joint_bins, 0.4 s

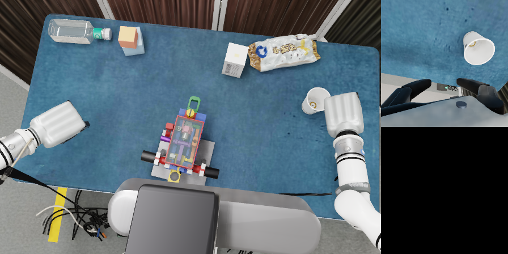R joints 37 -49 27 -110 -18 40 -77, 468 -373 203, 7 -25 -96, 96 27 0, 36, tips -10 71 130, -9 129 136, -15 88 81, -33 87 76, -52 92 73. L joints 7 -80 -98 -102 -114 53 248, 336 303 201, 1 0 -100, 72 -70 1, 0, tips -8 90 130, -5 113 139, 6 89 89, 23 90 84, 42 97 82. Camera 197 -20 1105, 21 3 -98, 13 -99 0

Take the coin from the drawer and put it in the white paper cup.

125 133 129 120 127 130 129 105 128 128 128 128 128 128 128 128 128 128 128 128 128 128 128 128 128 128 128 128 128 128 0 128 128 128 128 128 128 128 128 128 128 128 128 128 128 128
